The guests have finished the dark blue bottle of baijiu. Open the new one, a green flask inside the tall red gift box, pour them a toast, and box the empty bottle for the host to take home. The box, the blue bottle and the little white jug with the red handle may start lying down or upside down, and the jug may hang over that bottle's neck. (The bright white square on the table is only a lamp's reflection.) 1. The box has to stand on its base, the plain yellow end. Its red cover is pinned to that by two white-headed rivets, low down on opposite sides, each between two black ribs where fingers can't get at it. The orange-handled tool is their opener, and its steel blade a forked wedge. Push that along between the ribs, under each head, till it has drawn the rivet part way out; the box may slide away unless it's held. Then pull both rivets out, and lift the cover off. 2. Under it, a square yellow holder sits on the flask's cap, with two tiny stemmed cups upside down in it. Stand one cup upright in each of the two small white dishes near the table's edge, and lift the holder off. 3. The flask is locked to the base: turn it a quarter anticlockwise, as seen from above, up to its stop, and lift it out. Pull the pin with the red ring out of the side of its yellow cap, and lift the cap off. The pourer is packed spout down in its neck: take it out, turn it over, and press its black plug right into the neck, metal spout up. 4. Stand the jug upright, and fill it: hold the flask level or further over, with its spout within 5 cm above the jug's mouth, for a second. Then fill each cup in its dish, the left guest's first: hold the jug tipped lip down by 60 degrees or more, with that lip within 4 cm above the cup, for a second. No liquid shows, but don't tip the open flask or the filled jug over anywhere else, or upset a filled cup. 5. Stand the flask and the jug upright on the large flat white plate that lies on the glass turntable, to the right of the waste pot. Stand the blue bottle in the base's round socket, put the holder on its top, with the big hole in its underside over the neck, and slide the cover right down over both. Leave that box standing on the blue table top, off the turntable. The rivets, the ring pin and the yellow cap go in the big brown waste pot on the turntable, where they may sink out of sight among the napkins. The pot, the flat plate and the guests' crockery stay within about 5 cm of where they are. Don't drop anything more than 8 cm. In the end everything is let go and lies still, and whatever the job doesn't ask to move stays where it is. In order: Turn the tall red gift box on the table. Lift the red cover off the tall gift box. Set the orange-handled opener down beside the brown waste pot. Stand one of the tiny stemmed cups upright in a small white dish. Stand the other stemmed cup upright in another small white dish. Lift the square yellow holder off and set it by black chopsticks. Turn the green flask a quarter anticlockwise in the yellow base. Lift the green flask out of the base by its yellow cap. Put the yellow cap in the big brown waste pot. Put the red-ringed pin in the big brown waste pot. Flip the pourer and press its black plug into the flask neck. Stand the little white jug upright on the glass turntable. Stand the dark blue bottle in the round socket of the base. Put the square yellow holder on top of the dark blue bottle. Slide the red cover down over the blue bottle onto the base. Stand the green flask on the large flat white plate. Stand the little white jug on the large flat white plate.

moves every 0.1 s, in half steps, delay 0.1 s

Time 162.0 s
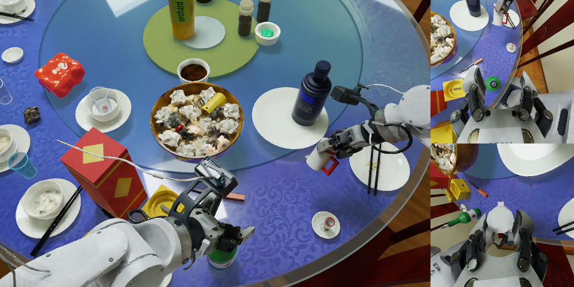C559 R564686356443581513581553524052e627621276 L510659305568557546567478429078e403615231

R477468469485510513490 L502498498509508485500e481534494
R479470470485510513490 L501504496534524515500
R471462458476516518490 L502500498566546539500
R477472469484510511490 L503502496546532527500
R477470469486508511490 L500502498546530527500e497510504
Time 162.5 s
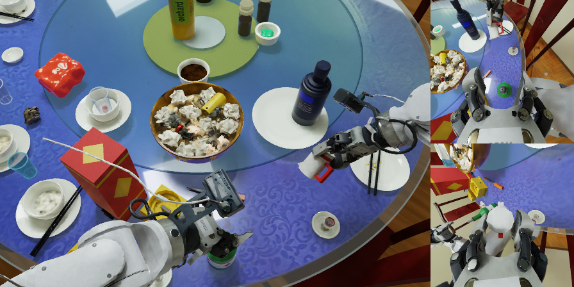C559 R557678346434575506575566503052e630621271 L511658306575548546546512412078e401620230

R470462457478514518490 L501504496567544542500
R477470469485510513490 L503500496544530527500
R479470470483510513490 L507496497519516498500
R471462460476516518490 L510488500518516481500
R479472470486510511490 L504498501509508485500
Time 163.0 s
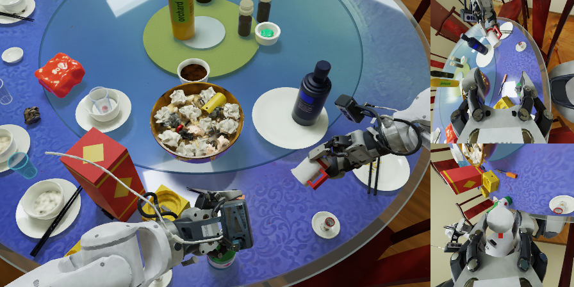C559 R550669337424565501564575480052e634622267 L512656306581539544521551416078e400623230

R478470467486510511490 L504498501509508485500
R469460459478516518490 L508488500516514479500e489536504
R478470467485510513490 L502498500507510485500e491530504
R478472467486508511490 L504496503507510485500
R471462458477514516490 L508488502516514479500
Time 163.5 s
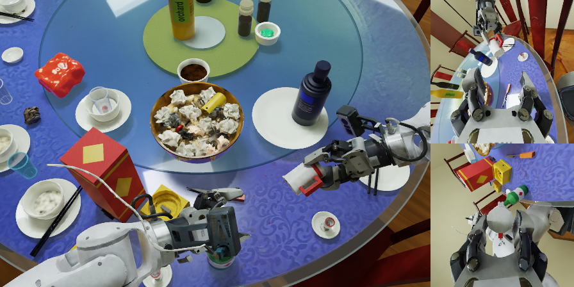C559 R544662329417556500552577463052e639624262 L514654306589523539520556420078e398629230

R478472467483510513490 L504498503509508485500
R478472467485510513490 L506500501509510487500
R475466463479514516490 L510490500514514482500
R480472466486508511490e507492475 L506498503509510485500
R483478472488508508490e503484476 L504502503506508489500
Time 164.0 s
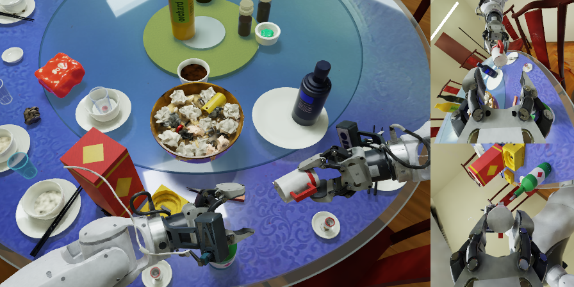C559 R538653320410544500537575445052e643627257 L515651306595505532522562425078e398632234

R484480477486510508490 L506498499509508487500
R486484477488508508490 L506498501508508489500
R489486482491506506490 L504500501505506493500
R491488484493504507490 L504500501503504493500
R494492491495502503490e496484487 L502502498503504496500
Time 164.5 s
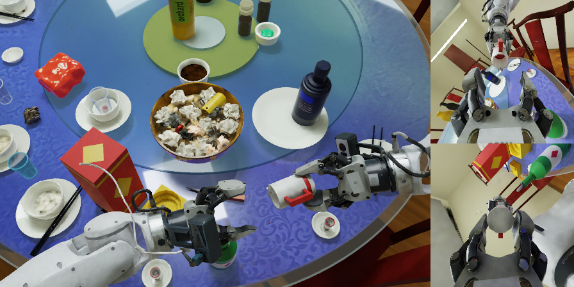C559 R534649315408539502529571436052e643626253 L516650306596495527523565428078e399634237

Re492478488 L504498499508508491500
L508492500511512484500
L508496502511510486500e509528528
L508496502511510486500e509530528
L506492501512512482500
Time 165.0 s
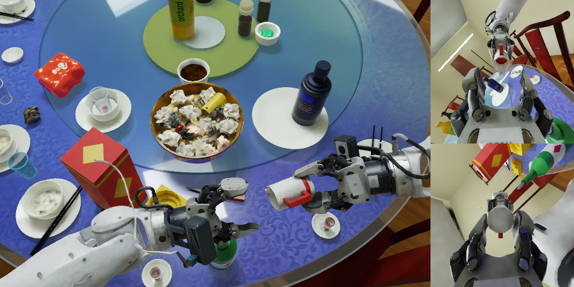C559 R534649314408538502528571435052e643623252 L518647306597481517525569432078e401638242

L508494502511512484500
Re495486493 L506500503506506491500
Re495486493
hold
hold
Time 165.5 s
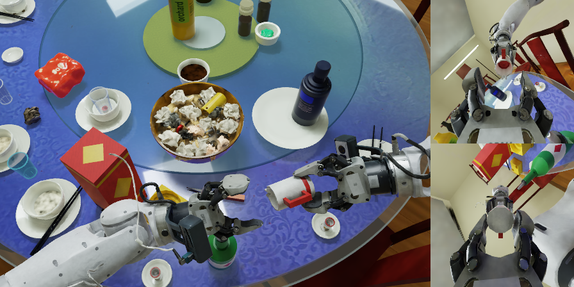C559 R534648314408538502528571435052e642622252 L518646307596473511527571435078e403641247

hold
hold
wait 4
L517500505
L533502510
L535502509
